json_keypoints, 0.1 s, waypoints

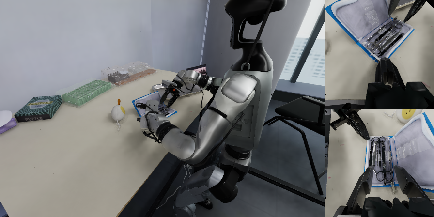R 320 -43 39, 23 71 -67, 95 -31 -1, 46. L 302 83 12, 36 -71 -60, -89 -46 1, 0. Camera -26 552 442, 44 -73 -53, -86 -52 0
{"right": {"points": [293.0, -128.3, 119.2, 288.7, -32.8, 39.6, 351.3, -53.2, 38.9]}, "left": {"points": [258.9, 168.7, 83.9, 293.3, 78.6, 11.7, 311.1, 87.7, 11.6]}}

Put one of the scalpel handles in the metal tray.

{"right": {"points": [293.1, -125.3, 117.1, 286.8, -30.0, 37.4, 349.8, -49.2, 36.6]}, "left": {"points": [257.8, 168.3, 82.8, 291.4, 79.4, 8.8, 309.1, 88.6, 8.5]}}
